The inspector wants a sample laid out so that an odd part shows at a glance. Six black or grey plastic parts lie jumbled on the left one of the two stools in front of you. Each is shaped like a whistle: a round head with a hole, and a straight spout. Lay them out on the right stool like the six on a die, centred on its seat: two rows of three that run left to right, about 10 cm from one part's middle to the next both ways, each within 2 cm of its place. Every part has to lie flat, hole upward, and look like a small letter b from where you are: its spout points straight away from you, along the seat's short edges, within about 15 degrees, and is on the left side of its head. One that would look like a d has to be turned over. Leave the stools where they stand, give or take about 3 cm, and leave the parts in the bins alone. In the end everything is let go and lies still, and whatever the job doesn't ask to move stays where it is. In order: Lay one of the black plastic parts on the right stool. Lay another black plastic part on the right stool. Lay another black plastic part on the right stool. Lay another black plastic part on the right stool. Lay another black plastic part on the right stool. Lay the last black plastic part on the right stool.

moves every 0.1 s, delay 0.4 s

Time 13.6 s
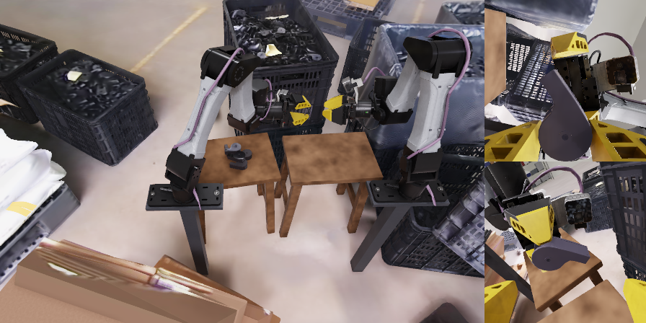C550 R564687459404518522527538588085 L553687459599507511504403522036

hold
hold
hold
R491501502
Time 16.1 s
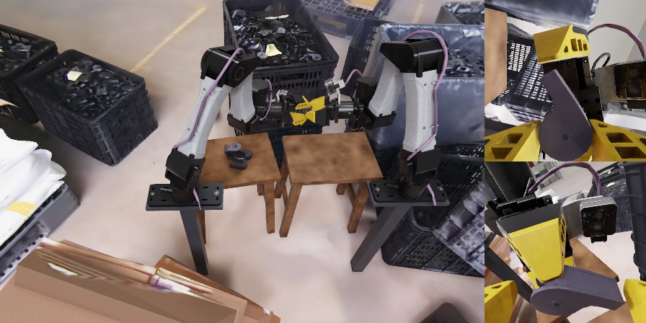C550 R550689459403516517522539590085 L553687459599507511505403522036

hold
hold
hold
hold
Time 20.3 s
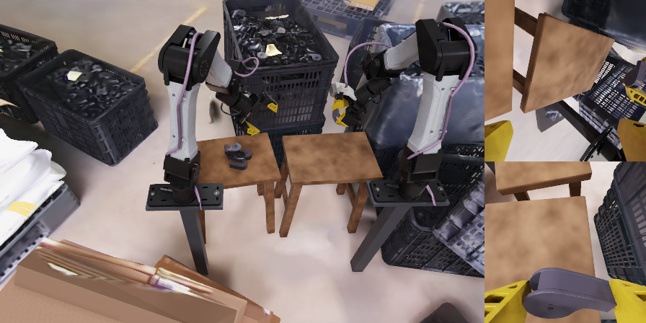C550 R579702464442581501499499600063 L518698457572570505563432537083

R533516493502486471500 L458514486489499526500
R533516494503486471500 L457516485488499526500
R534517495503486471500 L456517484488499526500
R532518493502487472500 L458516484488498525500
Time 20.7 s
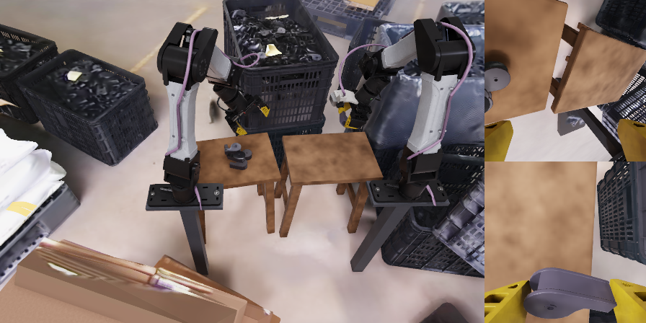C550 R587706465464593501486493599063 L508701457554584502577450540083

R529517493501488474500 L463514484489498523500
R526515493501489477500 L468511486490498520500
R520510493500492483500 L476507486492498514500
R516510493499494487500 L482507487493498511500
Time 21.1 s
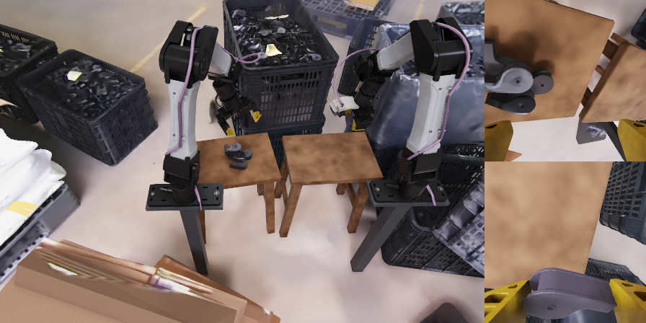C550 R595710467487599505472491596062 L498705457534594497586470542083

R513510493498495489500 L486507487494498509500
R511512492497496490500 L488509487493498508500
R510512490496496491500 L489509487494498507500
R510511490496496491500 L490508488494498507500
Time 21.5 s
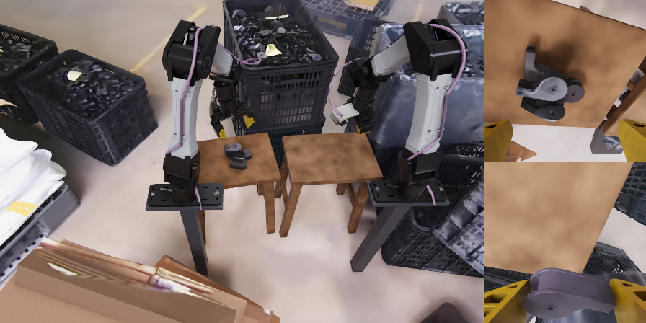C550 R600714467504599510463493593062 L492708456519598493589486543083

R510511490496496491500 L491508489495497506500
R509510490496496492500 L492507489495497506500
R509507490496497493500 L493505490495497505500
R508504489496497494500 L494503490496497504500
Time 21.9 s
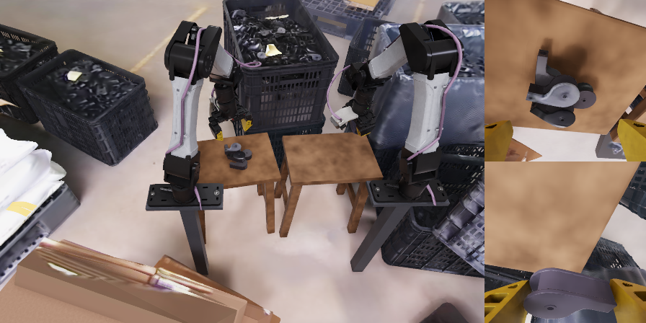C550 R601716468509599512461493592062 L490711455514599491590491543083

R508502489495498495500 L494501491496497503500
R507502489495498495500 L495500491496497503500
R507502489495498495500 L495500490496497503500
R507502489495498496500 L495500490496497503500
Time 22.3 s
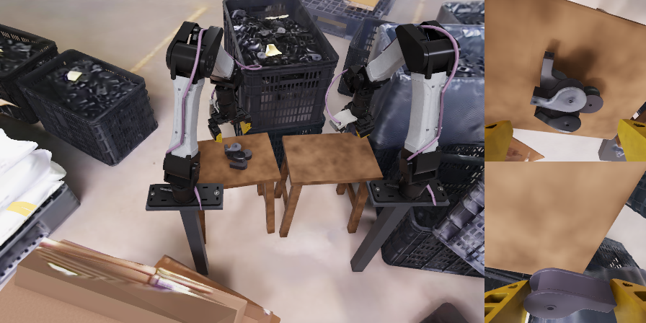C550 R601719468512598513459493591062 L489713454511599490590494543083

R505502490495498497500 L495500490496498502500
R504501492496499498500 L495500490496499502500
R502501495 L496500491497499502500
R501500498 L497500493
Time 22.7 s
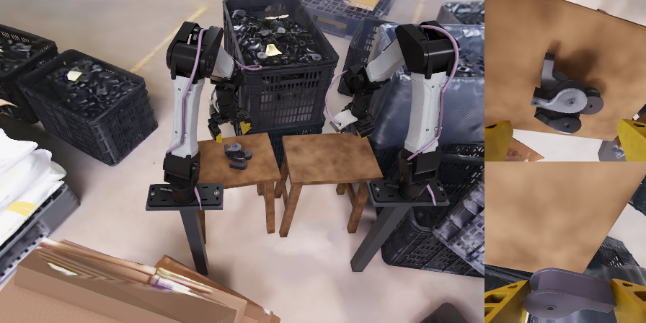C550 R602719467514598513458494591062 L488713454511599490590495544083

L498500496
hold
R499500502
R499500502
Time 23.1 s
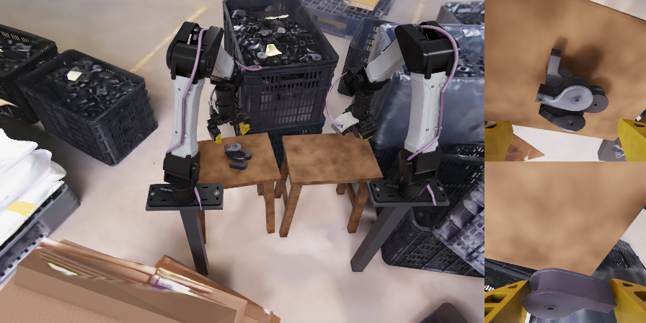C550 R603719465516598509457499590062 L488713453509599488589497546083

R499500502
R499499502
R499499502
R499499502
R499499502
R498507500 L501504500
R496515499 L502510499
R495522498501501501500 L503515500500499499500
R495525497 L503518501
R497518498 L503516502
R498515501 L503517501
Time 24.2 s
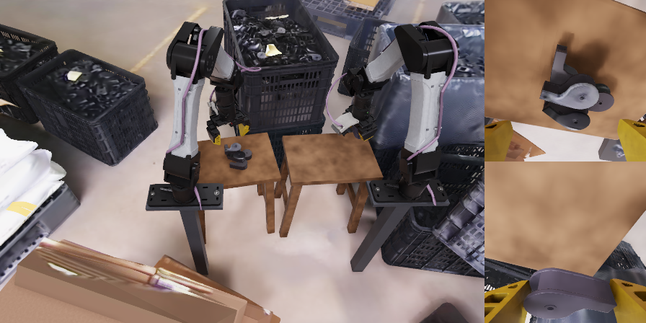C550 R603720465516598508457500590062 L487713451508599486589499546083

R498512503502502501500 L504517502
R498510502 L504515502
R499509500 L504515501
R499506502 L504513502501498499500
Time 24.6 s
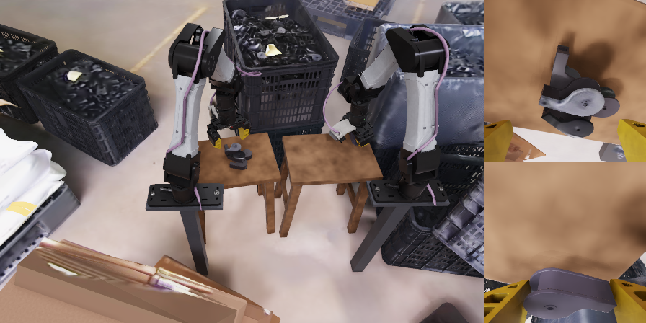C550 R602727463516598507456501590062 L487717451508599486589499546083

R498506502 L504514501
R499505501 L503513501
R499503501 L503514501
R499502501 L503514501
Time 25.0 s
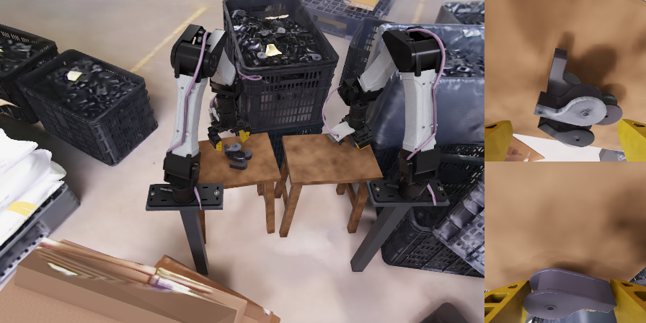C550 R602730464516598507457500590062 L488720451508599486589499546083

R499502501 L502513500
L502510500
L502507501
L502506502
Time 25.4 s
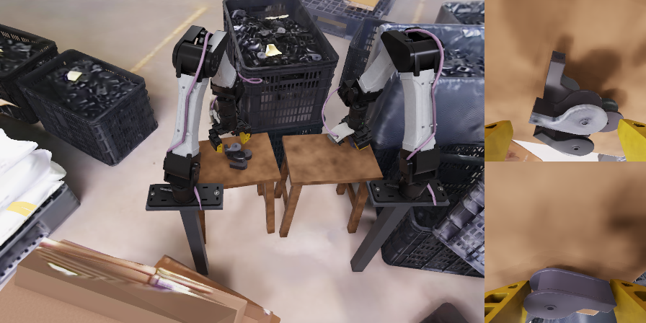C550 R602731464516598508457500590062 L488722450508599487588499547083

L502506501
L502505501
L501503501
R500500498
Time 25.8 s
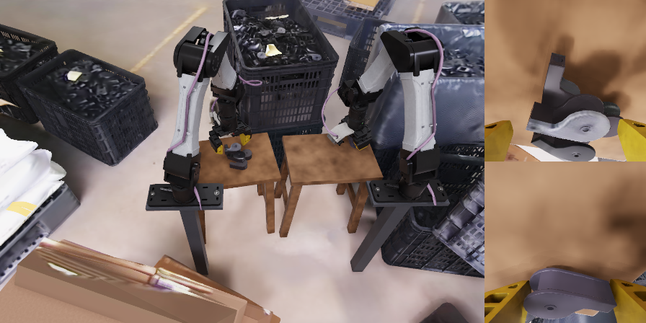C550 R602731464516598508458499591062 L488724450508599487588499547083

R500500498
R500500498
hold
hold
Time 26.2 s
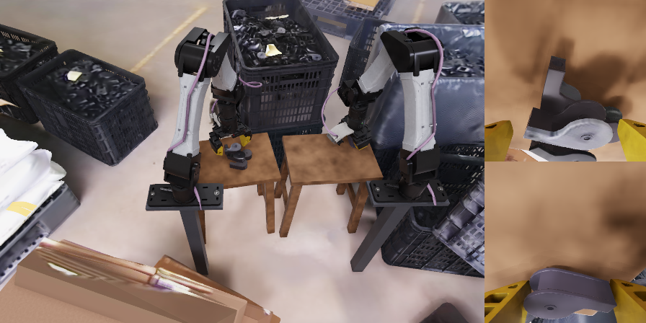C550 R602731465516598509458499591062 L488725450508599487588499547083

hold
R500500499500500500527 L500500500500499499473
R500500499500500500527 L500499500500499499473
R500500500500500500517 L500500500500500500486
L500500500500500500495
L500500500500500500495
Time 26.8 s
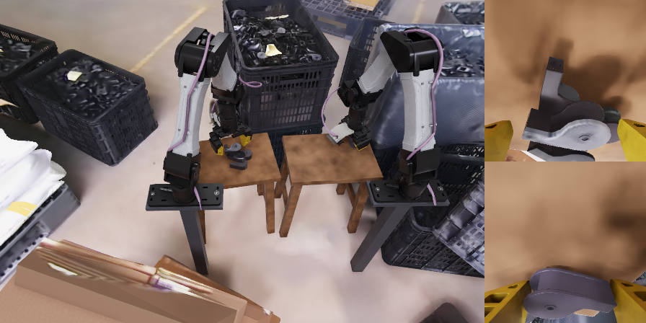C550 R602731464516598509458499591067 L489725450509599487588498547077

L499500500500500500494
R498493501 L499488500500500500505
R498486500 L500477499
R496475499 L500459499
R495463500 L500442501
R495461501 L501451503
R496466500 L500468502
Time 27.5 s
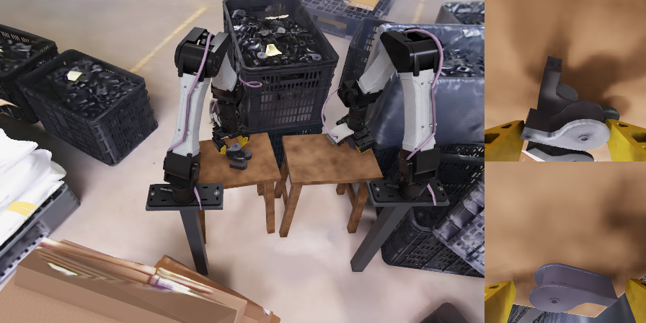C550 R602731463516598508458500591088 L489725450509599487588498548062

R498475498 L499486496
R498480499 L498492494
R498480501 L499493497
R497480504 L499493499
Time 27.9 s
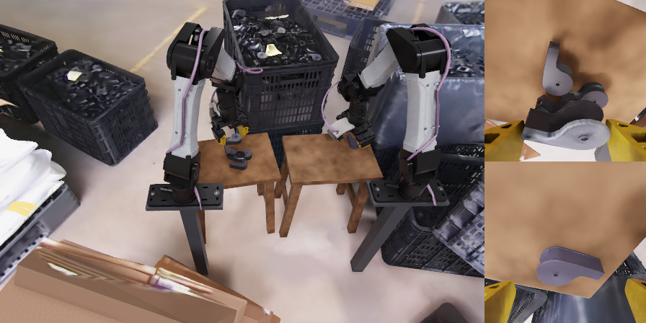C550 R600723463516598509458499591088 L489713452510599489588496547062

R497479505 L500493501
R497480506 L501494502
R497481505 L502494504
R497484505 L502496504
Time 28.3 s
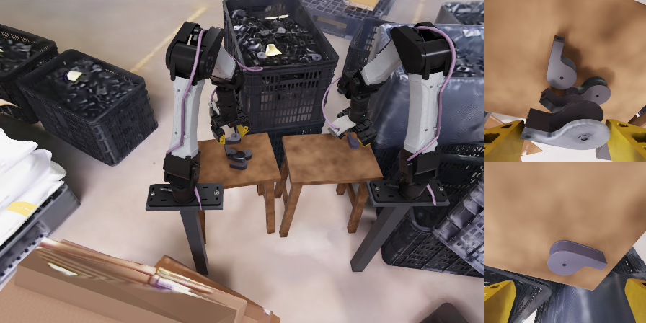C550 R600720461517598506458501591088 L489712450509599487588498548062

R498487506 L501498504
R498489506
R498489507503500501500
R498489507503500501500
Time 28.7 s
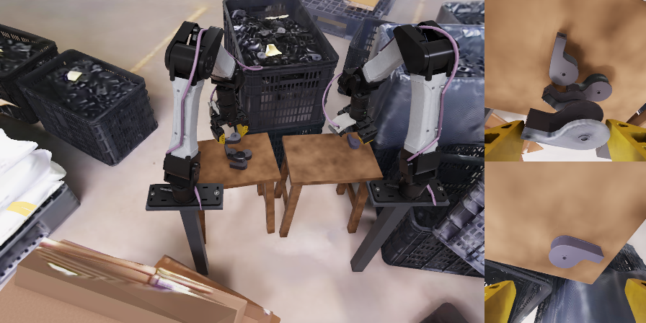C550 R600717461517598506458501591088 L489710450509599486588499548062

R498489507503500501500
R498490507503500501500
R499494505
R500498501
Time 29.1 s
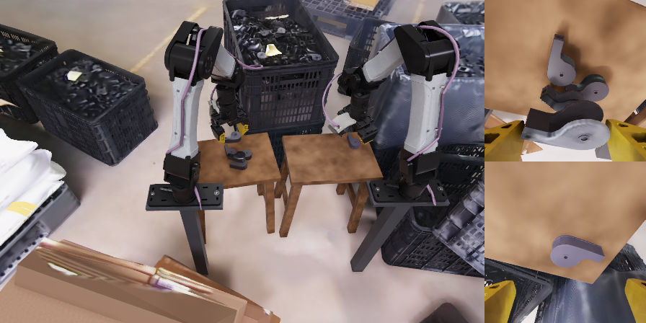C550 R600716461517598506458502591088 L489710450509599487588498548062

hold
hold
hold
hold
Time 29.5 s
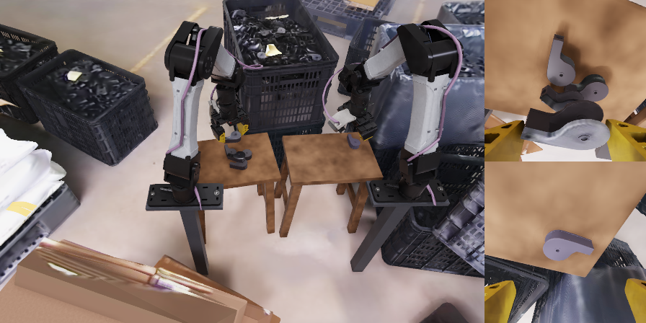C550 R599714463516598509458498591088 L489710450509599487588498548062

R502486500501501500500 L512501497500508500500
R503473500502502501500 L524502494500517500500
R507461501504504501500 L534503491500524500500
R511457502505505502500 L535506487498527501500
R515459502504507501500 L531509485497527503500
R519462500503508501500 L528510484496527504500
R519463500503507501500 L528509485497527504500
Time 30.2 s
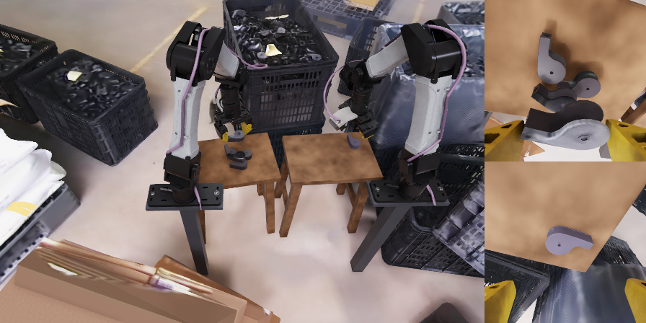C550 R599709463515598510458497591088 L494709451509599489592496540062

R520463499504507501500 L528509485497528504500
R519462500504507501500 L527510485498528504500
R518462501504507502500 L526510485498528504500
R518462502504507502500 L526510486498528505500
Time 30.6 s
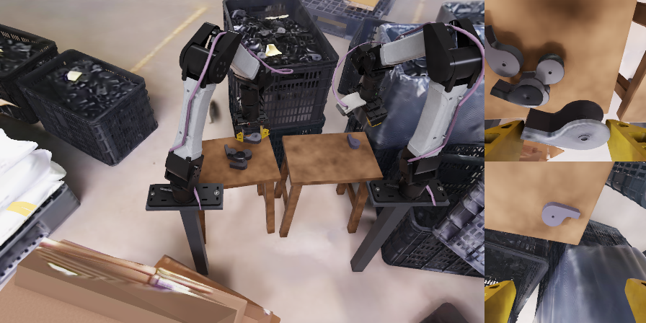C550 R603695464514598517464489593088 L507709448507599487599494513062

R518463502504507502500 L526510487498528505500
R518462501504506502500 L526510487498528505500
R517462502505506502500 L524511486498528505500
R517462502505506502500 L524511486498528506500
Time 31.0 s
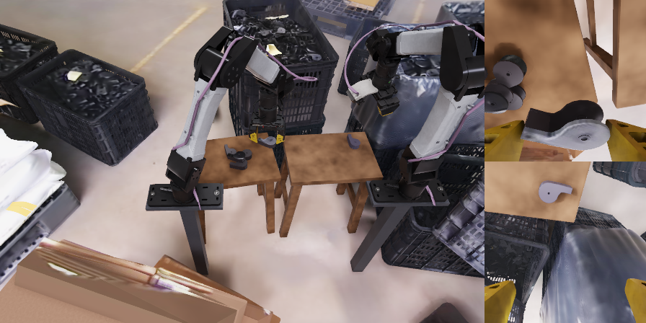C550 R609682465514597522471483594088 L519710446503599487599494484062

R517462502505506502500 L524511486498529506500
R517462502505505502500 L524511487498529506500
R517462502505505503500 L523511487498529506500
R516461503505505503500 L522515487498529506500
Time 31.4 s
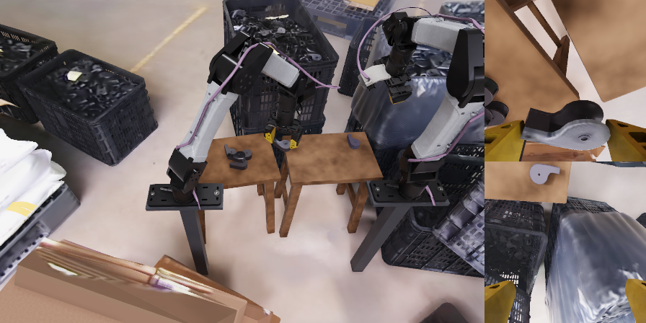C550 R615670466515595527479477595088 L532710443500599488590495457062

R516461503505505503500 L521519487499529506500
R515463503505505502500 L515527488499528506500
R513468502504504502500 L507531491499526507500
R511474501503503502500 L501530494499521506500
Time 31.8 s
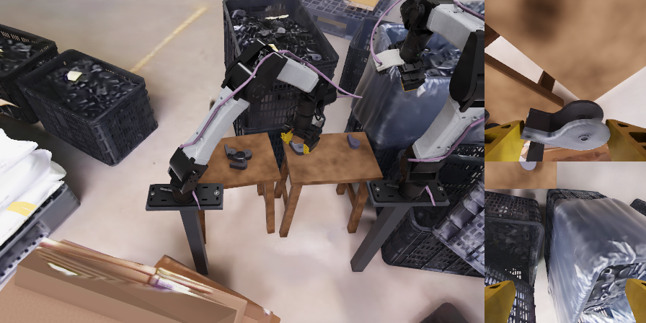C550 R621657466515594531486471595088 L544711441496599489574496433062

R506485501 L496529497499515506500
R503495502 L495527499499510504500
R500501502 L496526500500507503500
R500500504 L497525500500506503500
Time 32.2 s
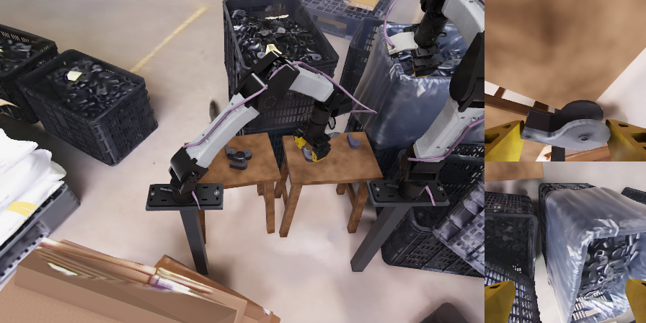C550 R626645467516592536493465593088 L553716438492599491554497416062

R501500505 L498523500500505502500
R501500506 L498522499500504502500
R501500506 L498521499500503502500
R501500506 L498522499
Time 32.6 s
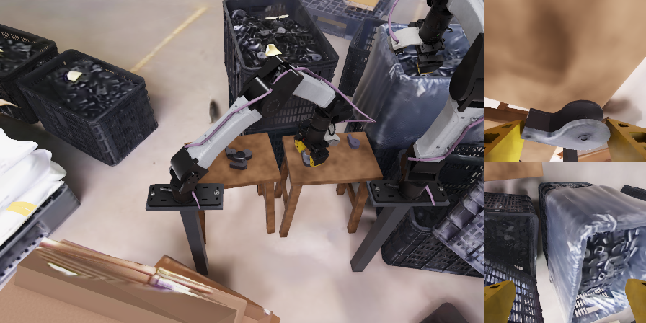C550 R627642466515592535495465594088 L552721437489599491546497411062

R501500506 L497522499
R501500505 L497519499
R500500504 L498515499
L498513499
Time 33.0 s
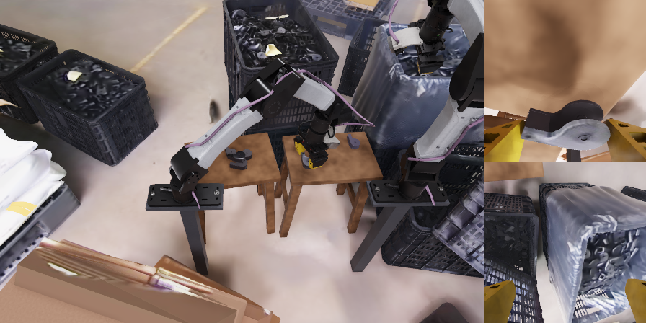C550 R627642466515592535494465594088 L552724438489599491544497410062

L498513499
L498511498
L498507499
L500502500
